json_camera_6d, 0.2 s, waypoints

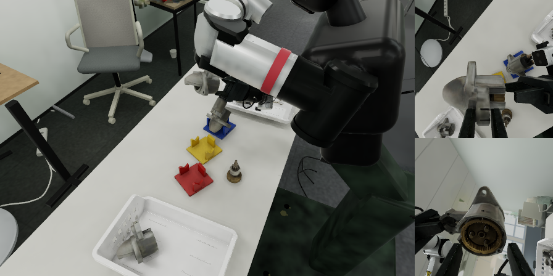R 53 -203 1022, -85 -5 -52, -39 73 57, 55. L 24 -270 926, -39 49 78, 89 -4 46, 17. Camera 913, 0 -68 -73
{"right": {"position": [0.053, -0.203, 1.022], "rotation": [-0.348, -0.686, 0.639, -0.393, 0.725, 0.566], "gripper": 0.055}, "left": {"position": [0.024, -0.270, 0.926], "rotation": [-0.253, -0.872, 0.419, 0.887, -0.037, 0.459], "gripper": 0.017}}

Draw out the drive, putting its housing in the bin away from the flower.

{"right": {"position": [0.049, -0.204, 1.022], "rotation": [-0.345, -0.681, 0.646, -0.480, 0.719, 0.502], "gripper": 0.055}, "left": {"position": [0.039, -0.274, 0.930], "rotation": [-0.218, -0.874, 0.434, 0.857, 0.042, 0.514], "gripper": 0.001}}
